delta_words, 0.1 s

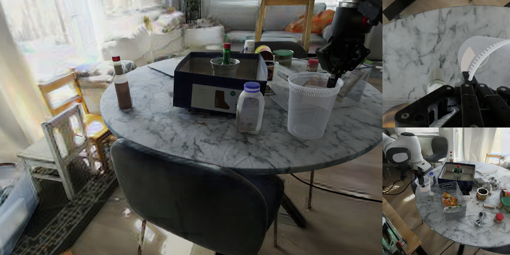R 330 215 550, -6 100 -4, -97 -7 -24, 3. Camera 358, -2 51 86, 100 3 0

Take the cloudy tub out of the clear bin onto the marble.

R left 4 down 14 away 2 tipaway 1 tipleft 2 close 3
